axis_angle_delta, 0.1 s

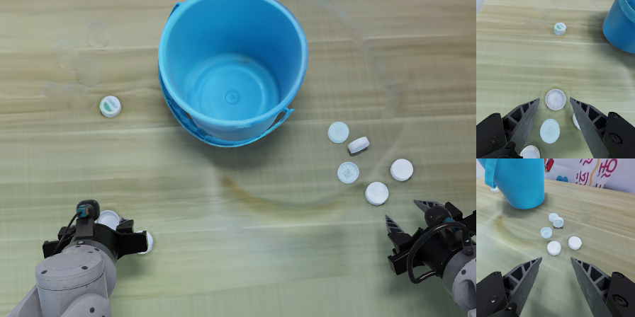R 270 -249 63, 67 25 -70, 35 -94 0, 47. L 304 192 32, 50 0 -87, -1 -100 0, 51. Camera 100 15 1097, 26 -3 -97, -12 -99 0

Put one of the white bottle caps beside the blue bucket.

right position: 0.0 0.0 0.0; gripper: 4.6
left position: 0.3 -0.1 -0.5; rotation: -0.72 -0.27 0.64 0.3; gripper: 5.0
